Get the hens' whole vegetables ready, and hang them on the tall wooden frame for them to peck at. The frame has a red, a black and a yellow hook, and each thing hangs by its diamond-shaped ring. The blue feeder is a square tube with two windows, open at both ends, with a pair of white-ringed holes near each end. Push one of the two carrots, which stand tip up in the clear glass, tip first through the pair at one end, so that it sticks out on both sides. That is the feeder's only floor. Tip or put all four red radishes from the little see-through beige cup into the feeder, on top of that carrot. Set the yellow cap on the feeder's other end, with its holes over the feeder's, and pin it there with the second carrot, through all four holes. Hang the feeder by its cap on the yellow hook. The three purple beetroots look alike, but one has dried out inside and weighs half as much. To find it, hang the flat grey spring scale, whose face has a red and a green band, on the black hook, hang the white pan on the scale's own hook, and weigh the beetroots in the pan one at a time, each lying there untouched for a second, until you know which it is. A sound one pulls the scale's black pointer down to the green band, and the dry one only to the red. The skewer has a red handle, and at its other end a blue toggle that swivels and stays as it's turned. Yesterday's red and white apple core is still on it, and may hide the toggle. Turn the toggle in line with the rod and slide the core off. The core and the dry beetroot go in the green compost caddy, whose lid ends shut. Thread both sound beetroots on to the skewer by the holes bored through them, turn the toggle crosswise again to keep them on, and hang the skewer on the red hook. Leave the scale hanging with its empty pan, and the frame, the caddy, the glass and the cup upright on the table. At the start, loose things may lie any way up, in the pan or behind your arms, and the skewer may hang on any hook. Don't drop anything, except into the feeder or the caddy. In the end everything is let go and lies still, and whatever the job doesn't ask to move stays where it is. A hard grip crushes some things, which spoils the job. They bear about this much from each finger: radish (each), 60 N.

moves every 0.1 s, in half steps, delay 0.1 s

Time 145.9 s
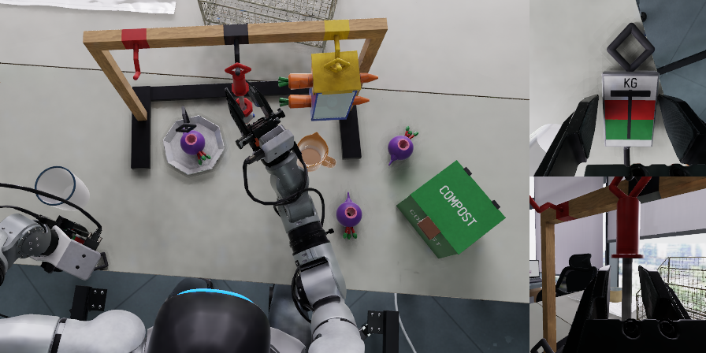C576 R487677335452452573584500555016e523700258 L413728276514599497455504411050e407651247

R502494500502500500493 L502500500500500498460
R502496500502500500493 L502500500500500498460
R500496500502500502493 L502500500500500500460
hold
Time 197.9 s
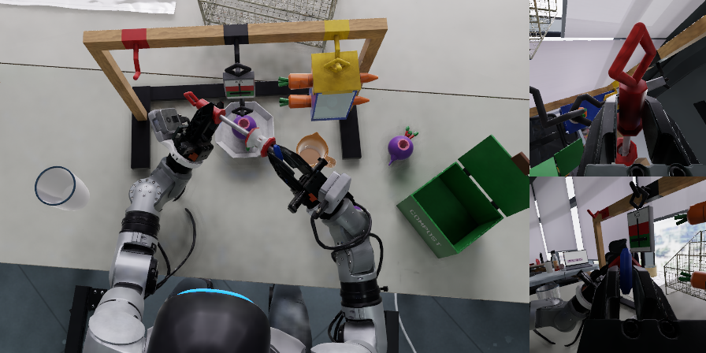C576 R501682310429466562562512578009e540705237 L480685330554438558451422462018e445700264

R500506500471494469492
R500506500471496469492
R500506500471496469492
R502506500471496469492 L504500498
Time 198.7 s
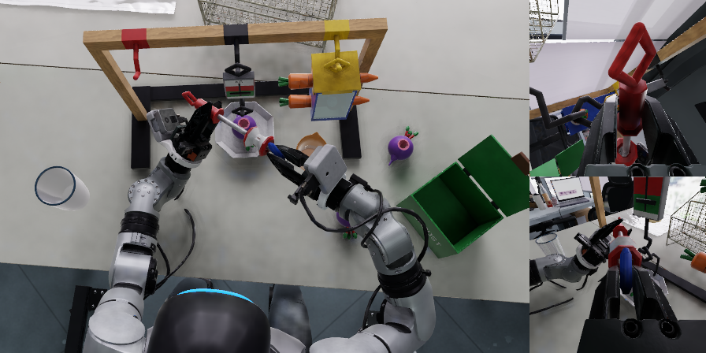C576 R501684310422521559562511578009e554690247 L479685331553439559452422461018e445700264

R506506497469496471492 L506498497
R506508497469496471492 L508498497
R506508497467496471492 L508500497
R506508497467496471492 L508498497
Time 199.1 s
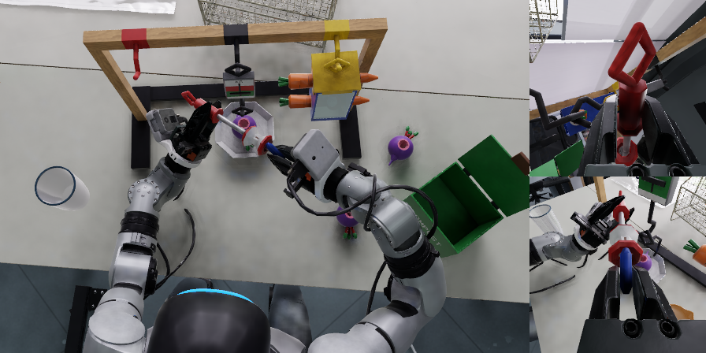C576 R502685309427546551562510578009e555680257 L479685331553438559451422461018e445700264

R506506497467496471492 L508498497
R506506497467498471492 L508498497
R506506497467498471492e481424534 L508498495
R504506498469498471492e479420526 L506498497
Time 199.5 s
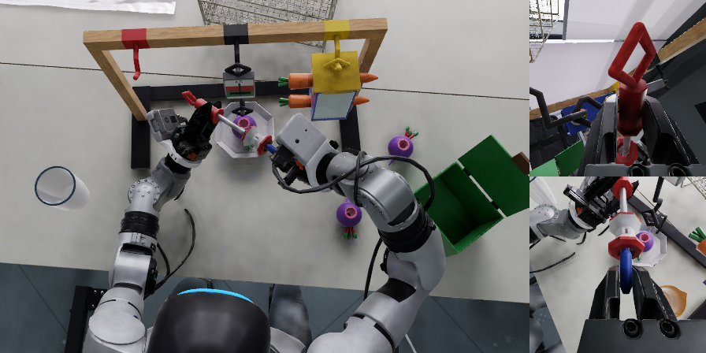C576 R503685308439569539561510578009e551669265 L479685331553439559452421462018e445700264

R504504500469498473492 L506496497
R500504502474500481492 L502498498
R502502502478502486492 L502496498
R498500504487502495492 L502496498
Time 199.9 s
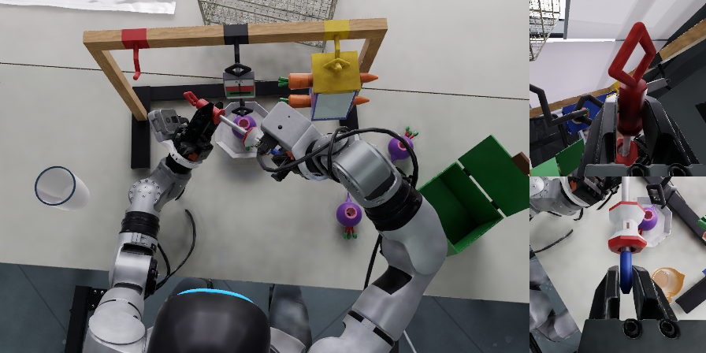C576 R504686307452584526562511578009e547656269 L480686331554439559452421462018e445700264

R498498504494502501491 L502494498
R496496504 L500492498
R493490507501502506491 L500492498
R493490507501502506491 L500490498
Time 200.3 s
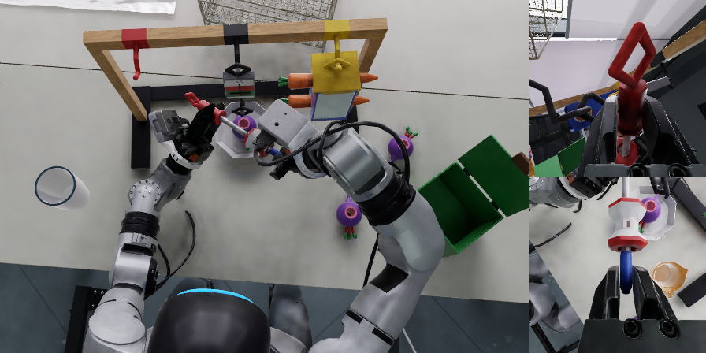C576 R504687307456587522562512578009e546654270 L480686331554440559453420463018e445700263

R493490507501502506491 L500490498
R493490507501502506491 L500492498
R493490507501502506491 L498492498
R495490507503502506492 L498494500
R495490507503502506492 L500494498
R493490507501502508514 L500494498
R493490507501502508509 L500494500
R493490507501502508506 L498496500
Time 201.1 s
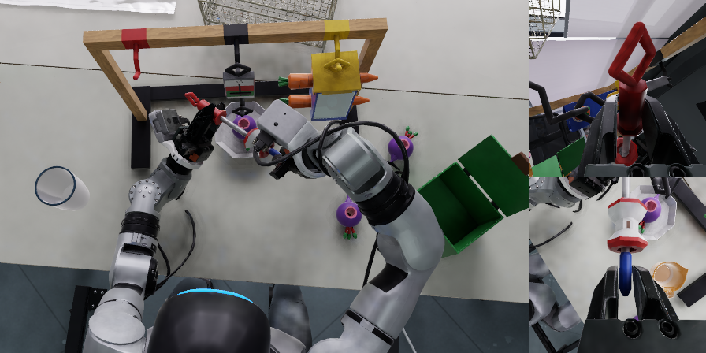C576 R504687307455587521561512578015e545654270 L481685330555439557451421462018e445700264

R501492506501504506500 L489508509498494502490
R500494504 L489510507496494502490
R500496504 L491508507
R502496502500502500517 L494504503
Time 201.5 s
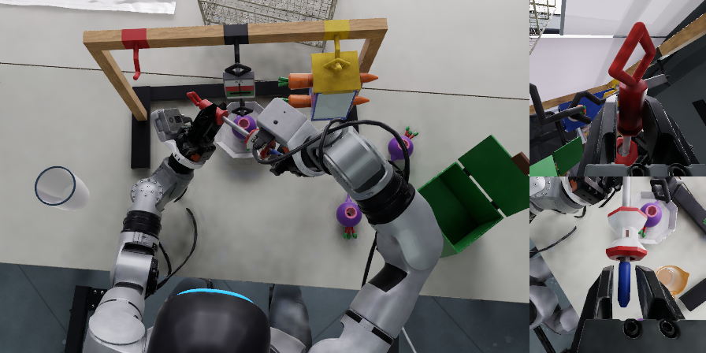C576 R503686307453586522562514577018e545654270 L481685330554438557451422462018e445700264

R502498502502500500517
R502498500502500498510
hold
hold
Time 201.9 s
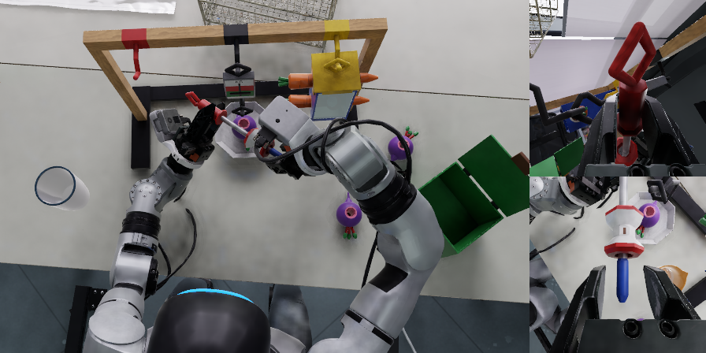C576 R504686308453586523563514577034e545654270 L481685330554439558451421462018e445700264

R496498498
R496498498
R498500498500498500518
R498500498498500502518
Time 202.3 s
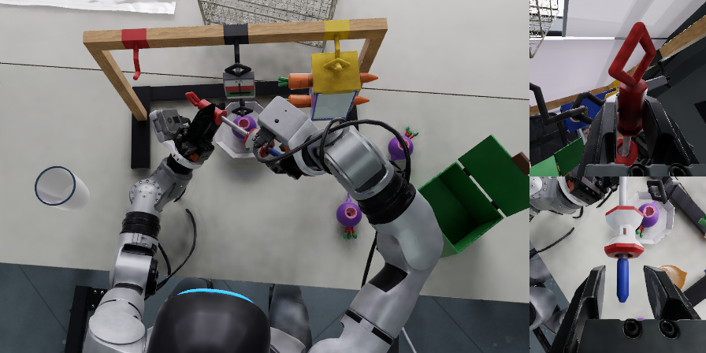C576 R504686308454586523562513577038e545654270 L481685330554439558451421462018e445700263

R500500500500500500510
hold
hold
hold
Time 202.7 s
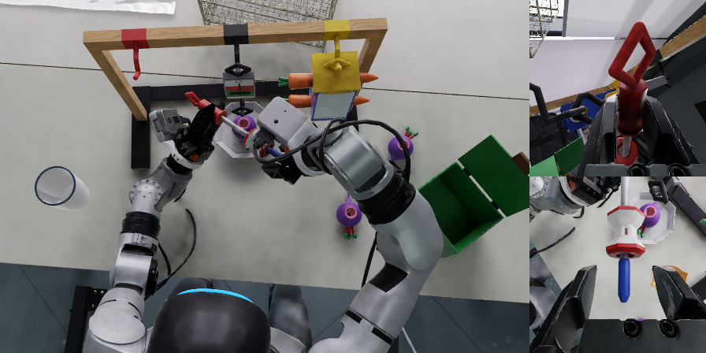C576 R503686308454586523562513577052e545654270 L481685330554439558451421462018e445701263

hold
R498502502500500500506
R496502504500500500506
R491504509
R485506514
R480510518
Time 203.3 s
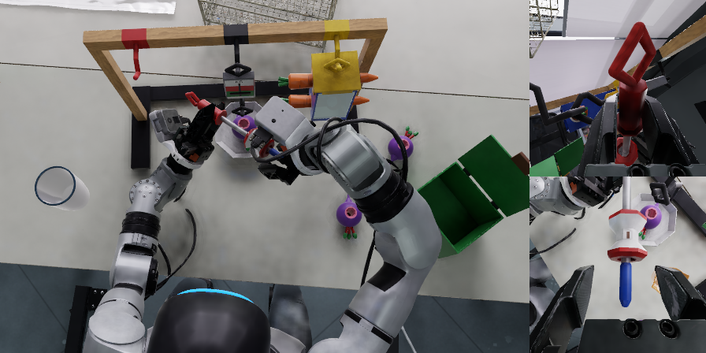C576 R502686308453586522562514578057e544654271 L481685330554439558451421462018e445701263

R480510520e484484506
R484508520e488478503
R491508511
R493512507
